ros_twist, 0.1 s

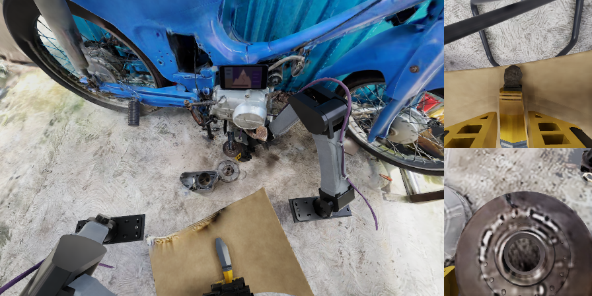R 313 -113 33, 1 67 -74, 100 -4 -2, 91. L -158 -2 283, 20 -11 -97, -9 99 -13, 19. Camera -31 29 810, 41 -9 -91, -10 -99 5

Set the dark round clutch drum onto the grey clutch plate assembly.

right_twist: {linear: {x: -0.001, y: 0.000, z: -0.004}, angular: {x: 0.00, y: 0.00, z: 0.00}}
right_gripper: {position: 0.051}
left_twist: {linear: {x: 0.000, y: 0.000, z: 0.000}, angular: {x: 0.00, y: 0.00, z: 0.00}}
left_gripper: {position: 0.000}
